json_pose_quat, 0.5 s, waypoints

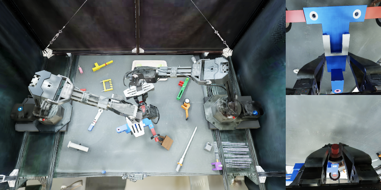R 43 -16 82, -24 -9 -97, 34 -94 0, 16. L -88 27 84, 0 0 -100, -94 -35 0, 44. Camera -319 -5 974, 41 -2 -91, -2 -100 2
{"right": {"position": [0.043, -0.016, 0.082], "rotation": [0.021, 0.977, 0.173, -0.126], "gripper": 0.016}, "left": {"position": [-0.088, 0.027, 0.084], "rotation": [0.001, -0.820, 0.572, -0.001], "gripper": 0.044}}

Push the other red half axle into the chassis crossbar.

{"right": {"position": [0.042, -0.016, 0.081], "rotation": [0.022, 0.976, 0.174, -0.126], "gripper": 0.034}, "left": {"position": [-0.088, 0.029, 0.083], "gripper": 0.000}}
